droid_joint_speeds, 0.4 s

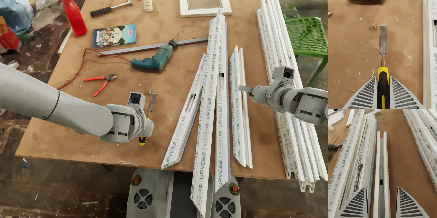R joints -59 -41 -19 -92 90 -52 -34, 683 -229 82, 65 23 -72, -2 -95 -32, 63. L joints -36 33 156 -126 -148 -12 37, 508 160 67, 44 -3 -90, -7 -100 -1, 24. Camera 122 9 833, 51 10 -85, 10 -99 -6

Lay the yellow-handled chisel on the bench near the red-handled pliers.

[0.00, 0.00, 0.00, 0.00, 0.00, 0.00, 0.00, 0.48, -0.05, 0.17, 0.05, 0.17, 0.22, 0.35, -0.15, 1.00]
